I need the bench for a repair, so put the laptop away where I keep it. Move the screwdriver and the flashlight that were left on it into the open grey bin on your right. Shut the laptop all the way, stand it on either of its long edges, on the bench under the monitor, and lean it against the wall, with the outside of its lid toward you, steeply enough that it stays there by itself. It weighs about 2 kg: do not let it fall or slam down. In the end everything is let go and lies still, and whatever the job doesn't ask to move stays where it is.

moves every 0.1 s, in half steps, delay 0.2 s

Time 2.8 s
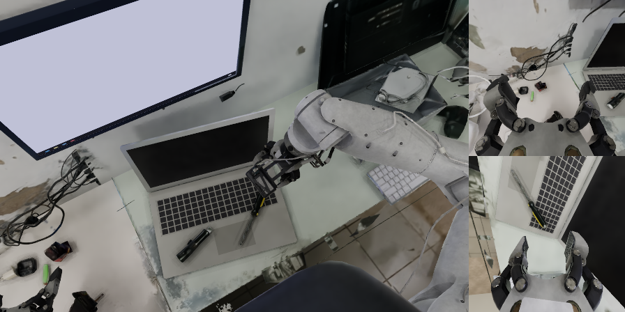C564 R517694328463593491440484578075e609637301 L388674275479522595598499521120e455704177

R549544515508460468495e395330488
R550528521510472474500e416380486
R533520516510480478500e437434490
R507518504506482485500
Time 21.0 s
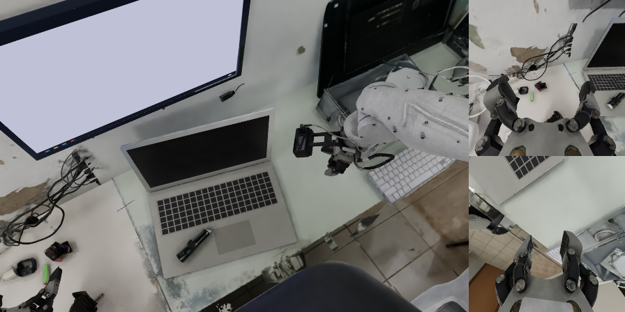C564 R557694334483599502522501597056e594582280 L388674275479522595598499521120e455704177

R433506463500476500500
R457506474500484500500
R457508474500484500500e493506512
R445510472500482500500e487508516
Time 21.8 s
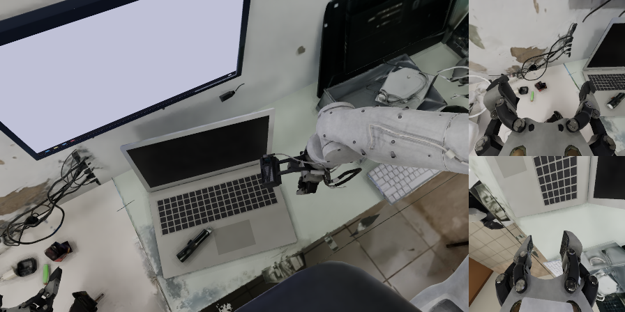C564 R536696323482598498497501600056e589583283 L388674275479522595598499521120e455704177

R434512466500478500500
R455510478500486500500e483512518
R455508478500486500500e485514519
R443508475500482500500
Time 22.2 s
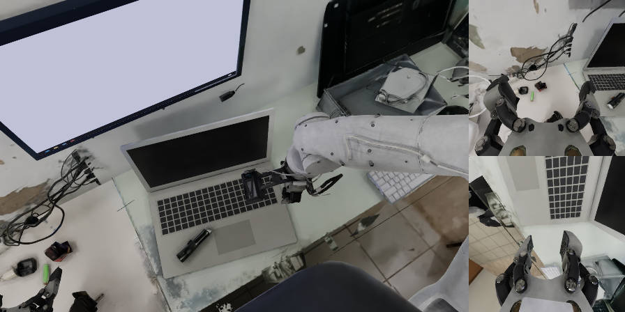C564 R525698318482598496485501599056e582584286 L388674275479522595598499521120e455704177

R432510470500480500500
R454508479500486500500
R454508479500486500500
R443510475502482501500
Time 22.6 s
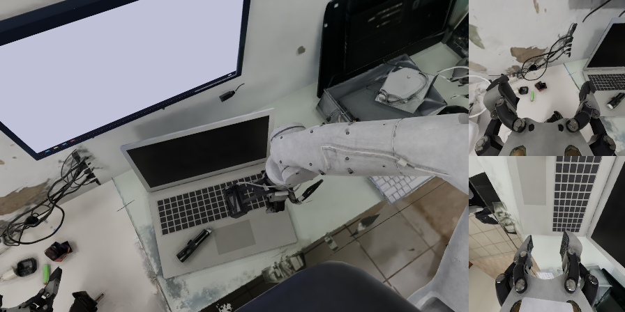C564 R515700312483598494473501596056e576586289 L388674275479522595598499521120e455704177

R433512468500480500500e462522520
R455508478500486500500e479520518
R452508479499486502500
R441508474500482500500
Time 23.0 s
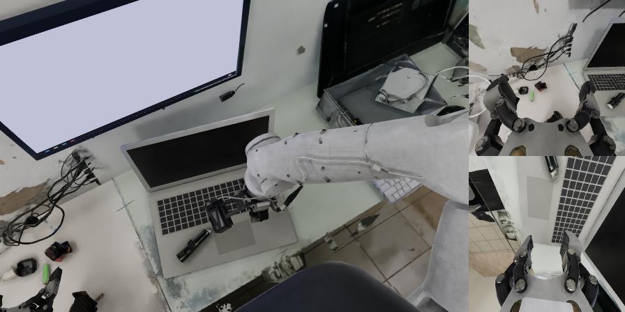C564 R504702307484598492462501593056e568588291 L388674275479522595598499521120e455704177

R430510469500480500500
R454508479500486500500e469518510
R454510479500486500500e473522512
R442510473499482502500
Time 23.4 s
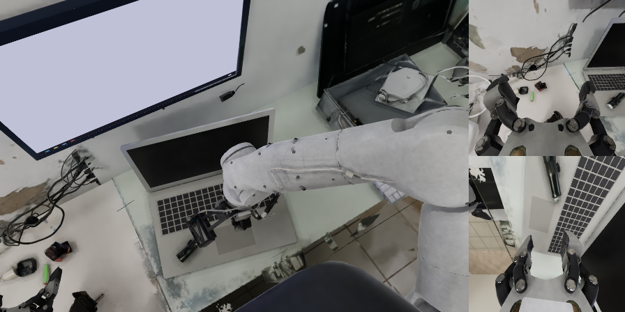C564 R493703302484598490452501588056e560591292 L388674275479522595598499521120e455704177

R431510467499480502500
R454508479500486500500
R459508482502488501500
R459506482502488501500
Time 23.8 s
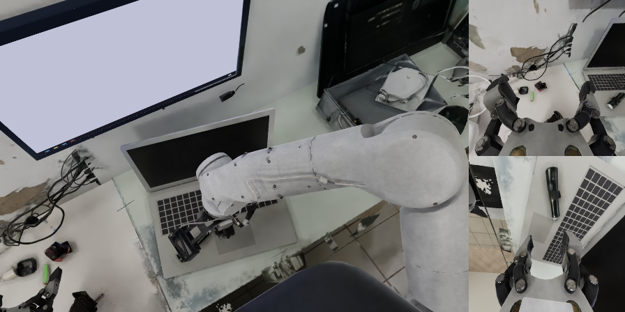C564 R483705297485598488442501581056e553595294 L388674275479522595598499521120e455704177

R460506478500488500500e474524506
R467506484500492500500e480524507
R473506487499494502500
R483502493
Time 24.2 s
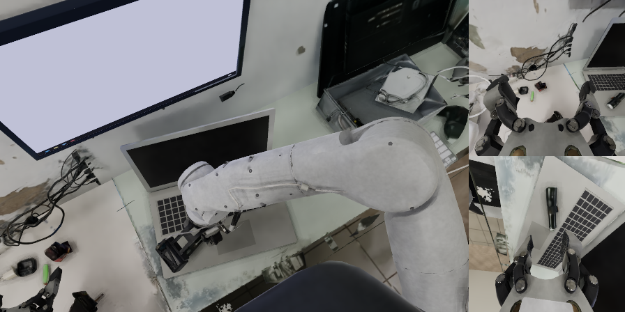C564 R476706294486598488435500576056e547598294 L388674275479522595598499521120e455704177

R487502495500496500500
R488502493500494500500
R486502492
R485502494500496500500
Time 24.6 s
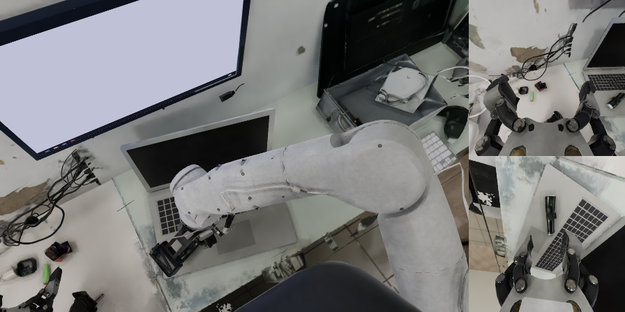C564 R472707293486598487433500574056e545600294 L388674275479522595598499521120e455704177

R485502494
R485502494500496500500
R491502495
R496502498
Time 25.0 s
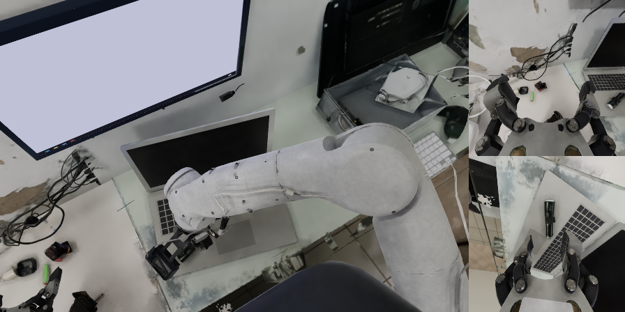C564 R470707291486598487431500572056e543601293 L388674275479522595598499521120e455704177

hold
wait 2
R499518502
R500536504
R504548505
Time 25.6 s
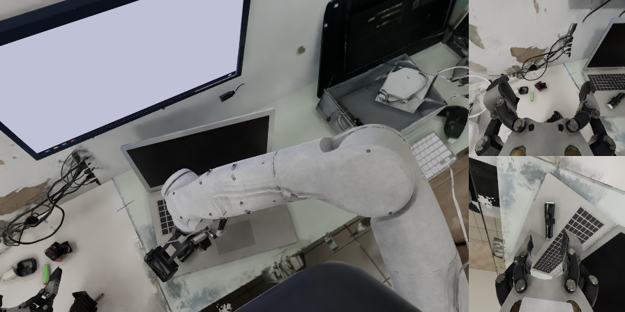C564 R469708291486598487430500571056e542602293 L388674275479522595598499521120e455704177

R505548507
R503530504
R503526504e499524513
R502528505e501526514
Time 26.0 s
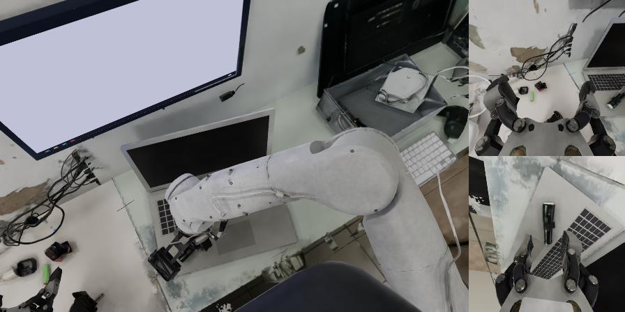C564 R469716292486598487430500571056e540607295 L388674275479522595598499521120e455704177

R504528502
R501518503
R501516503
R501516503
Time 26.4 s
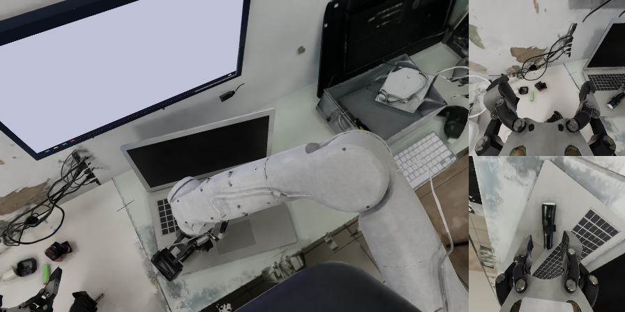C564 R470721292486598487430500571056e539611297 L388674275479522595598499521120e455704177

R503516504
R503514504
R503514504
R501514503
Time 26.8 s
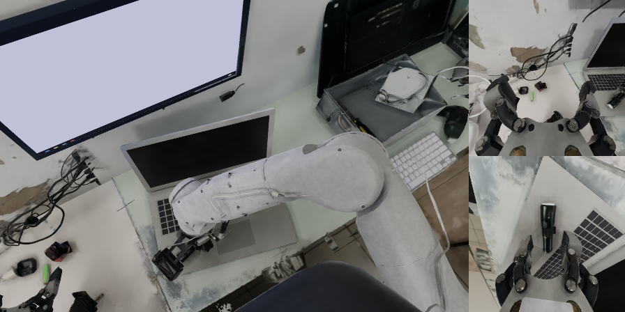C564 R470724293486598486430500571056e539613298 L388674275479522595598499521120e455704177

R501510503
R501504503
hold
hold
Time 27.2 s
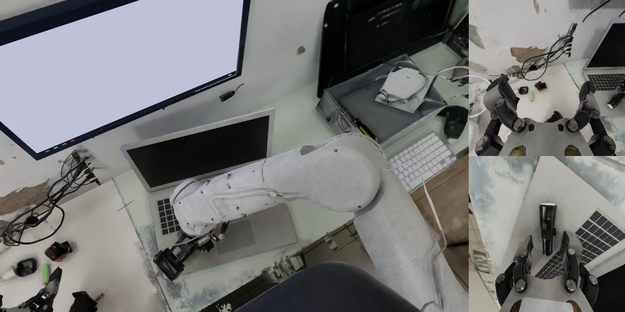C564 R470725293486598486430500571056e538614298 L388674275479522595598499521120e455704177

hold
R502502501500502500460
R500500500500502500460
R501500498498500499460
R501500498498500499476
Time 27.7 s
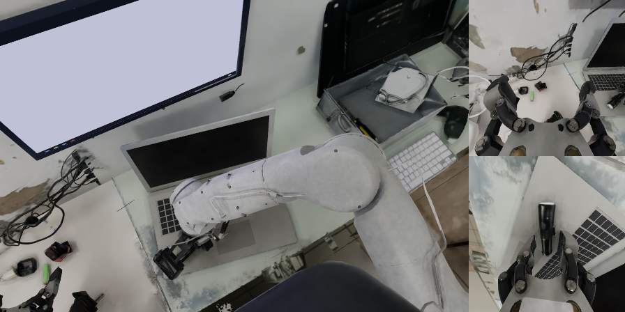C564 R470726294486598487430500572034e538614298 L388674275479522595598499521120e455704177

R500500500500502500480
R500500500500502500480
R500500500500500500480
hold
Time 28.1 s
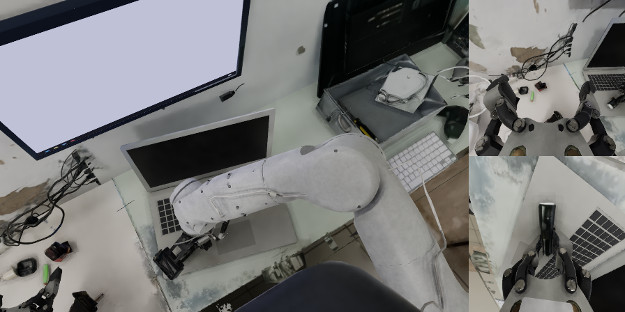C564 R470726293486598486431500572021e539614298 L388674275479522595598499521120e455704177

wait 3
R510474503500502500490
R519448506500506500490
R529416514502510501490
R535400515502512501490
R556406526504518502490e590446506
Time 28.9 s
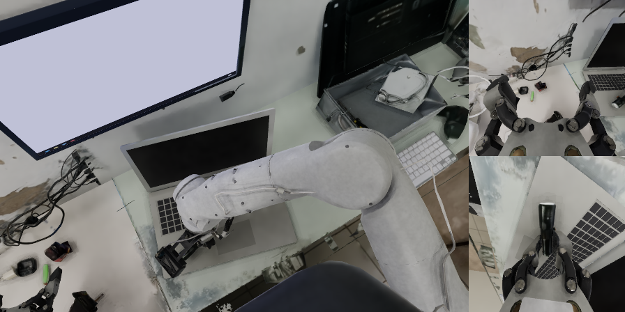C564 R473719294487598486433501574021e543610298 L388674275479522595598499521120e455704177

R574420536504524502490e606458510
R573452533499522502490
R565474531502520501490
R567488532503520499490
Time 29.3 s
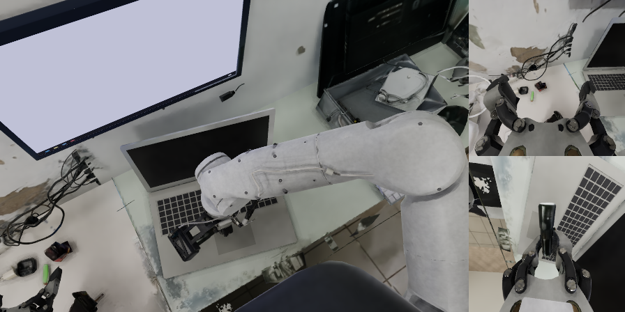C564 R485703299485598490444500583021e559600298 L388674275479522595598499521120e455704177

R543490521500512500490e552500506
R543492521500514500490e553506507
R553492524501518503490
R565492531502520501490
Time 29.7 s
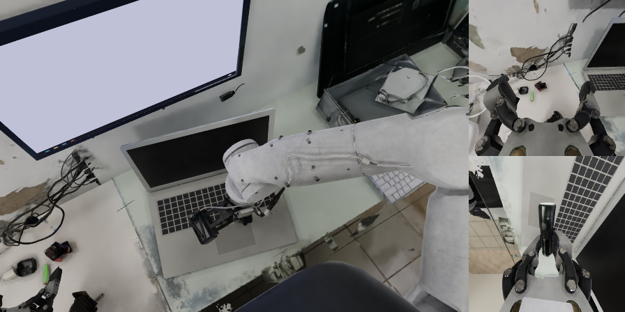C564 R497701305484598492454500589021e572598299 L388674275479522595598499521120e455704177

R544494524502514501490
R542494523502512501490
R556492526500516500490
R568490535501520498490e575518493
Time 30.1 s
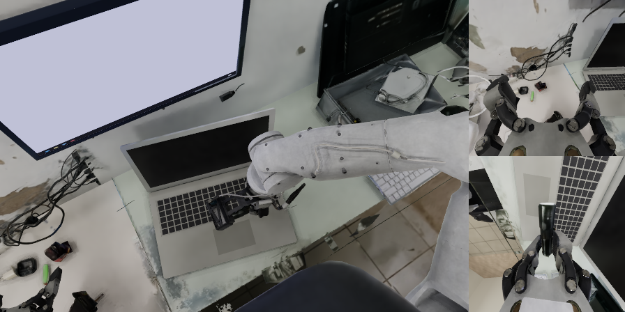C564 R507700310483598495465499594021e583598298 L388674275479522595598499521120e455704177

R544492524502514501490e555518496
R540494519501514503490
R552492526502518501490
R566492534502520501490
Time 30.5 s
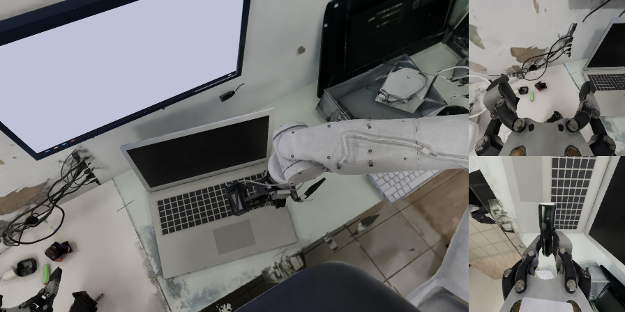C564 R518699315483599497476499597021e594601297 L388674275479522595598499521120e455704177

R542494523502514501490e549520490
R542494523502514501490e547526489
R552492526502516501490
R564492533502520501490
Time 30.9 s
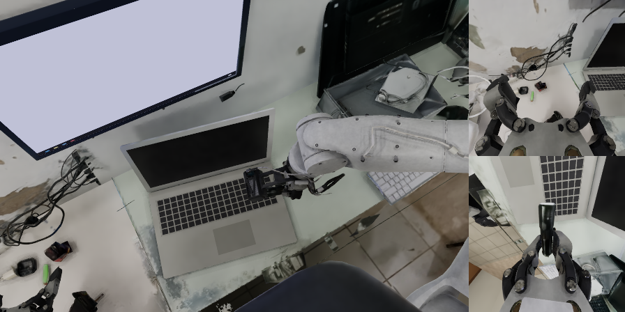C564 R529698321483599500488498599021e604603294 L388674275479522595598499521120e455704177

R540492522502514501490
R542494523502514501490
R553492532502518501490e547538480
R564494537502522501490e553548479
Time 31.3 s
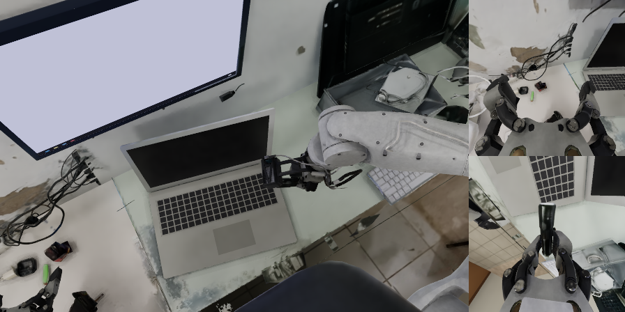C564 R539697325483599503499497600021e614608290 L388674275479522595598499521120e455704177

R538494526501514503490
R539494528502514501490
R553494536502520501490
R562494541502524501490
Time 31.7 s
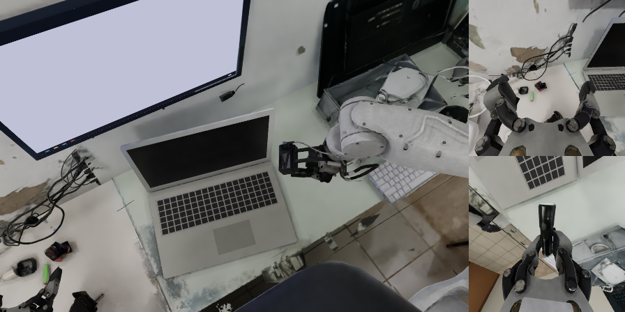C564 R549696331484599505511497599021e622615287 L388674275479522595598499521120e455704177

R540494527502514501490
R539496528502514501490
R552496538502520501490
R562496545502524501490
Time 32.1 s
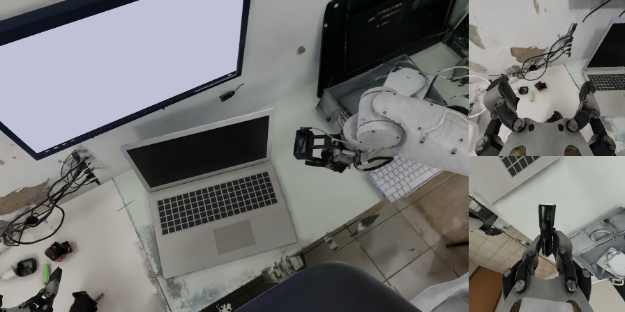C564 R559696337485599508523496597021e627620284 L388674275479522595598499521120e455704177

R538496530502516501490
R538498530502516501490
R551498540502520501490
R561498547503524499490e504500493
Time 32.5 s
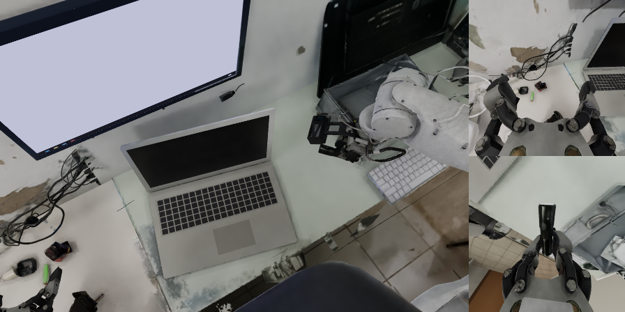C564 R569696344486599510536495593021e629624282 L388674275479522595598499521120e455704177

R540498531503516499490e500486496
R540496531503516499490
R549498540502522501490
R558498548502526501490
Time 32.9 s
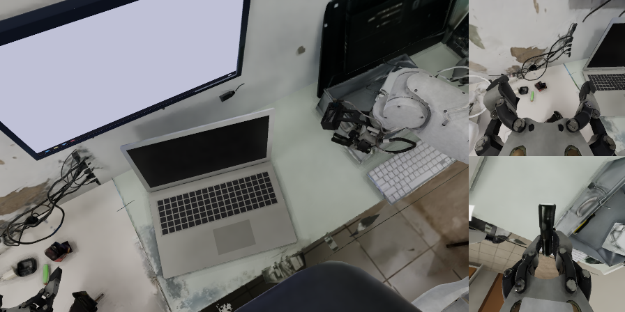C564 R579696351488598513548494588021e630624281 L388674275479522595598499521120e455704177

R540500531502516501490
R537500532502516501490
R548502542502520501490e484476512
R557502550501524498490e479474518
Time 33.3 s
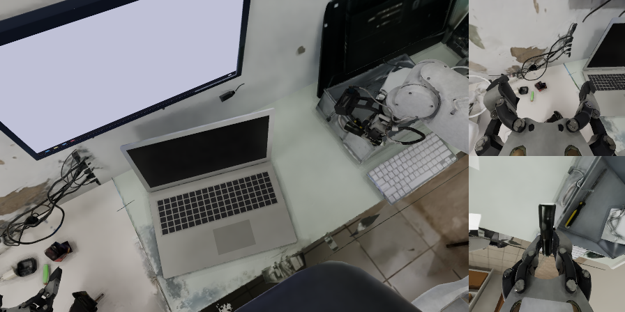C564 R588696359490598515560494580021e629623281 L388674275479522595598499521120e455704177

R542500532502516496490
R540502531501516498490
R548500542502522501490
R560502549503526499490
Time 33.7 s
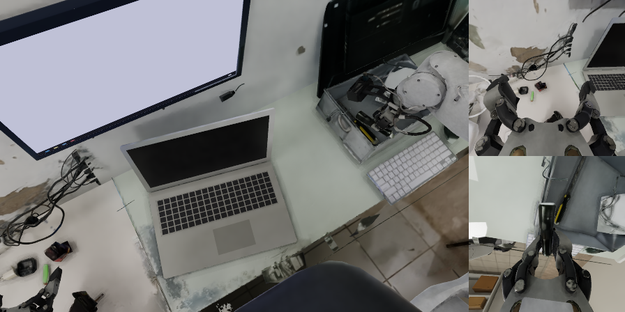C564 R597697366493598517570493571021e626620284 L388674275479522595598499521120e455704177

R539502533501516498490
R535502528501514498490
R535500533502516501490
R537500532500516500490
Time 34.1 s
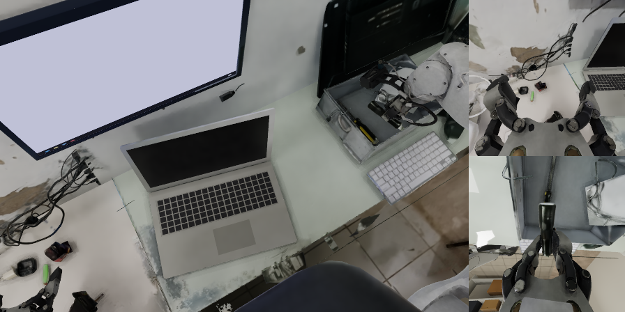C564 R607697374495598519579492560021e622619288 L388674275479522595598499521120e455704177

R529500525501512498490
R522502521501508498490
R518502517502508501490
R515500515502506501490
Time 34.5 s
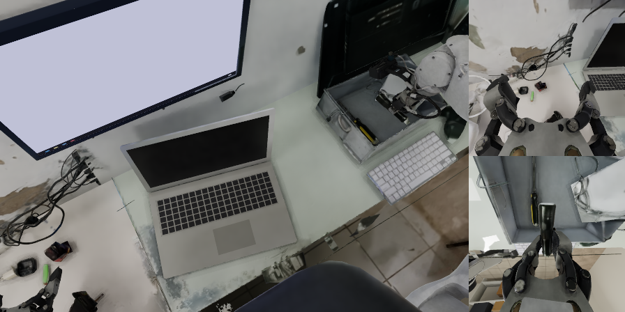C564 R613697379497598519585492553021e618619292 L388674275479522595598499521120e455704177

R512498511500506500490
R509498512
R508498511501504498490
R509500509502504501490
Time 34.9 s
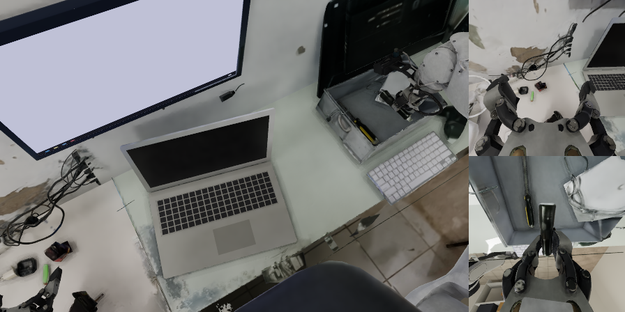C564 R616698382498598520587492549021e616620294 L388674275479522595598499521120e455704177

R509498509502504501490
R505498507
R500498504
R498498504
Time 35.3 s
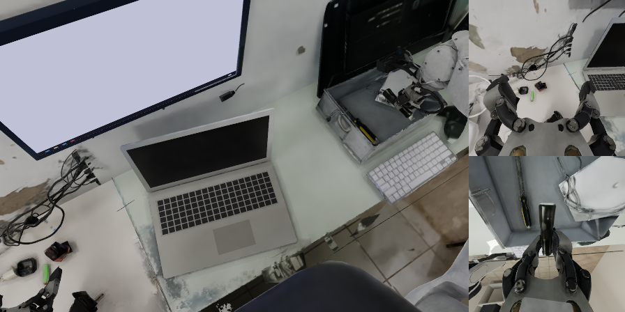C564 R618698383499598520588491546021e615621295 L388674275479522595598499521120e455704177

hold
R496498503
R496496503
hold
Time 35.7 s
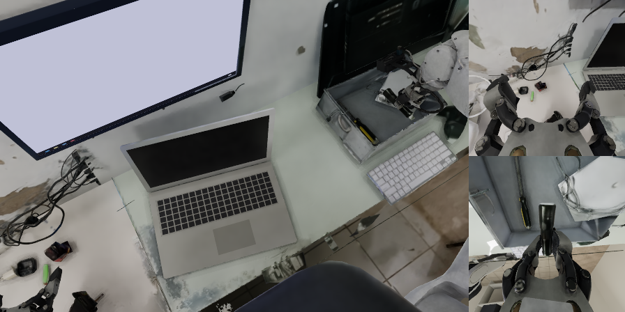C564 R618698384499598520588491546021e614621296 L388674275479522595598499521120e454704177

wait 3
R499520502 L508502511500506500500
R497538505 L516506520500514500500
R499552502 L526510535500522500500
R499554502 L533514543500526500500
R499554502 L538516551500532500500
R500552504 L540516556500536500500
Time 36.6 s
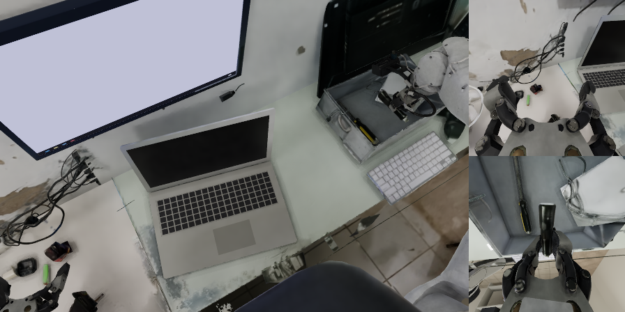C564 R617705385498598521588491546021e613623297 L393675280491522597600500510120e451703178

R500552504 L541516559500536500494
R501554503 L542516557500534500494e436478508
R499554502 L543516558500534500495e432472508
R499554502500498500490 L543522555496536503500
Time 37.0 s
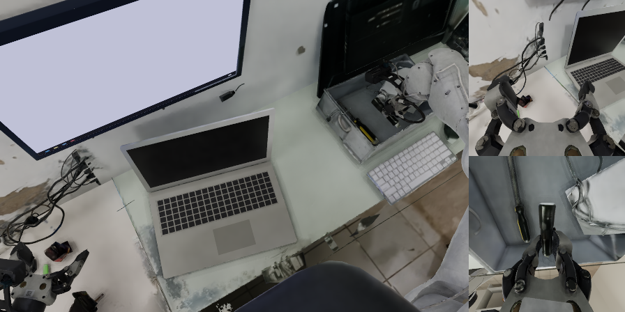C564 R616715386498598521588491546021e609628300 L402678291515521597599500484117e442701181

R501552503e487540511 L544520556499536502500
R504548502 L542516557500536500500
R502530501498500499520 L542514557498536499495e436456542
R502512496498500499520 L539514558499534502495e394418515
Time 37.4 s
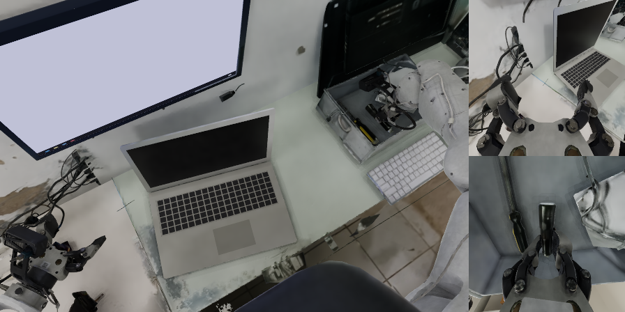C564 R615724388498598522588492547021e607634303 L412682302540522589591501459114e430695186

R504502497498500499516 L521514532499520502500
R504502497 L518524526494518503500
R504502497 L527514533497522501500e419400519
R502504496 L521516532497522505500e420384529
